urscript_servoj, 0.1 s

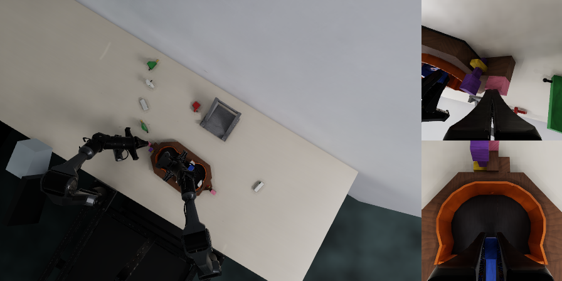R joints 43 125 -84 34 36 -66, 307 91 41, 6 51 -86, 99 -11 0, 12. L joints 14 102 -38 -73 45 -75, 316 234 65, 36 -59 -72, 58 75 -32, 0. Camera 399 -84 1314, 7 5 -100, 50 -86 -1
servoj([0.7435, 2.1736, -1.4631, 0.5940, 0.6265, -1.1563]) # right
rq_move(225) # right
servoj([0.2529, 1.7747, -0.6690, -1.2679, 0.7842, -1.3085]) # left
rq_move(255) # left

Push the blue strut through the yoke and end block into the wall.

servoj([0.7320, 2.1550, -1.4290, 0.6091, 0.6189, -1.1874]) # right
rq_move(255) # right
servoj([0.2395, 1.8145, -0.6571, -1.2697, 0.7290, -1.2990]) # left
